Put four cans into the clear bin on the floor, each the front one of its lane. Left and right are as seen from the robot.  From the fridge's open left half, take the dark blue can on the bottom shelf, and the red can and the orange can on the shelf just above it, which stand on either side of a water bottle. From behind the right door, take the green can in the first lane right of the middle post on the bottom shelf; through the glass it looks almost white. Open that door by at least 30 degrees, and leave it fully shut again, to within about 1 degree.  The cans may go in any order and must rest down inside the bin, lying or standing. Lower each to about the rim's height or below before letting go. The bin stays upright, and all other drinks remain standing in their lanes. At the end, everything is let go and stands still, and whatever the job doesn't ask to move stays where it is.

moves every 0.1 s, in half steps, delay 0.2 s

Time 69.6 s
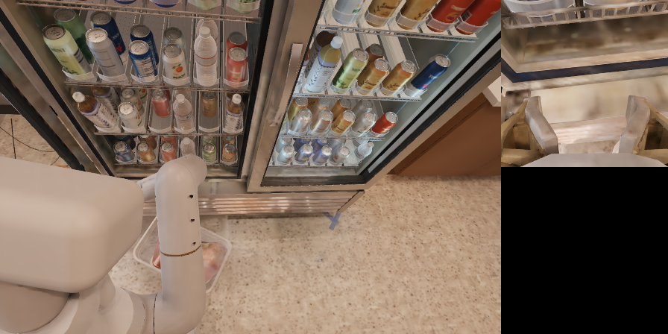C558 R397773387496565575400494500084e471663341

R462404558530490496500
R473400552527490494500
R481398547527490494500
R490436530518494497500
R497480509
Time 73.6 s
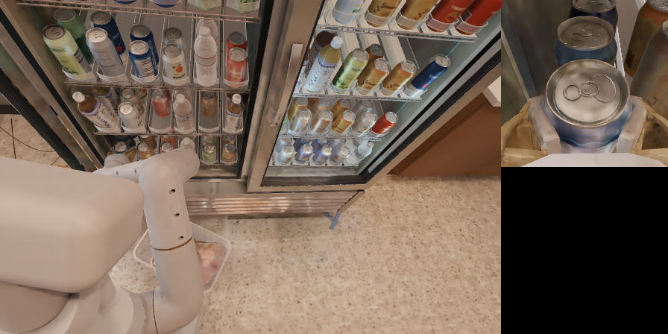C558 R386755422490543589401500488075e464661343

R502416490502500502460
R505440465502500502460
R508464442502502502460
R506484447
R506484447
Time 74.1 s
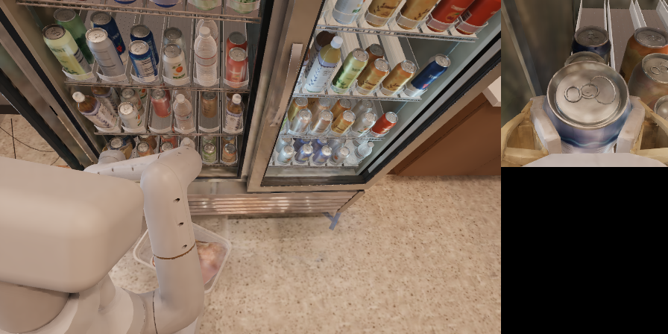C558 R387742415490544589401500489073e468653336

R509486440
R506490445
R505490455
R507490463
R505488469
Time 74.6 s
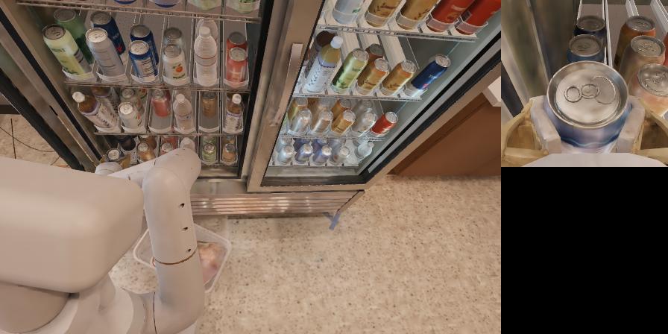C558 R388742401490544589401500489073e469650333

R504490475
R503490479
R504492483
R502490488
R503490491
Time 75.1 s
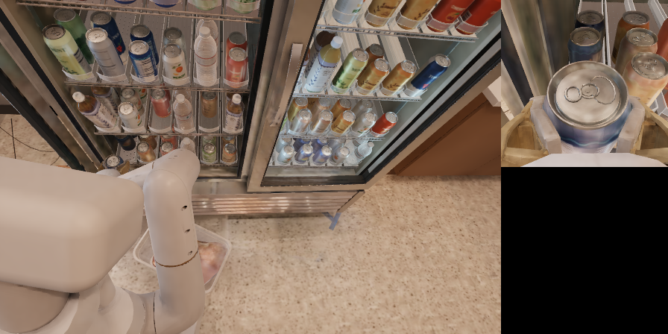C558 R389742395490543589401500488073e469649331

R502486490
R504482487
R503482493
R502486500e497488490
R502492500e495490493
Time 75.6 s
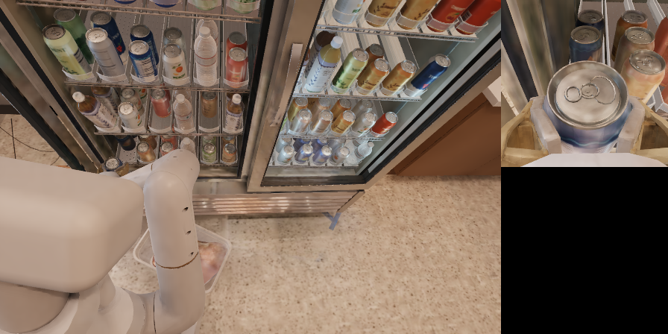C558 R389741392490544589401500488073e469648330

R498492500
R498492500
R500492502
R500492502
R500492502
R500492500
R500492500
R500494500
R500494500
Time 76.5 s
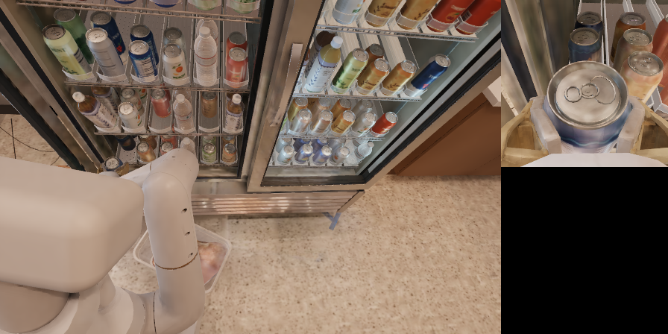C558 R390740392490543590401500489073e469647329

R500494500
R500496500
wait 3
R517540491490504501490e503514510
R563640458462518506490e517548536
R617754400428536509490e537596561
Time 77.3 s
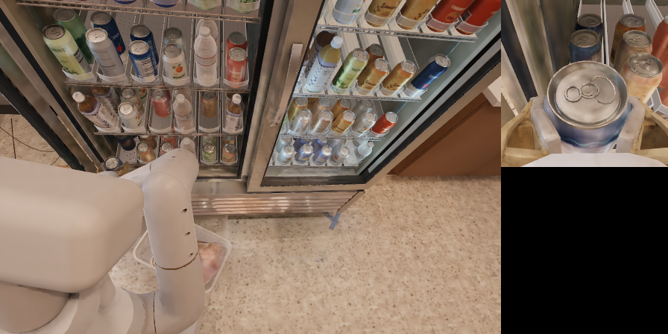C558 R390740392490544589401499489073e470648329

R585682421448526504490e529574544
R590684382442532507490e541590542
R602714317425550511490e557620546
R586662356444534504490e543594534
R552606375456526504490e539578518
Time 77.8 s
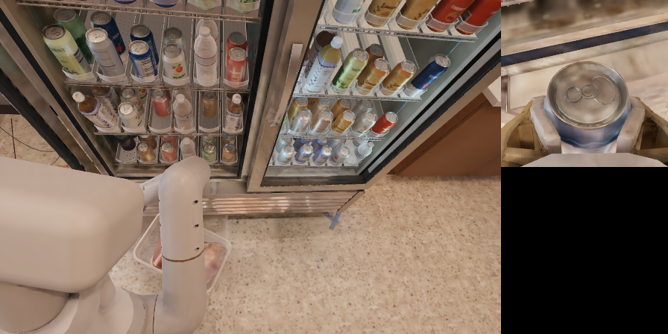C558 R416794362509586550404495527073e477666339

R534576392464526505490e534564511
R530554427476514502490e522546509
R504512483494502501490
R497502496
R499502496
